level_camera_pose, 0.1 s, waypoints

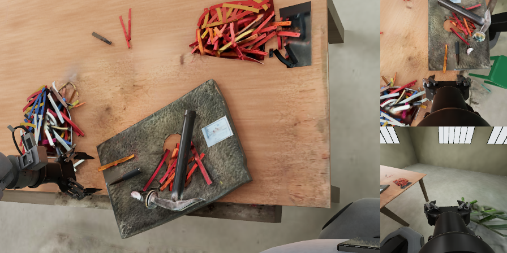R 428 620 126, -24 59 78, 95 -2 31, 90. L -742 853 102, 16 99 5, 36 -1 -93, 90. Camera 874, -46 86 20, 88 47 0
R607655281476559578595498531090 L315713276516599505536499407090

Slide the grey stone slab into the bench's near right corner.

L320716279516599505538499408089
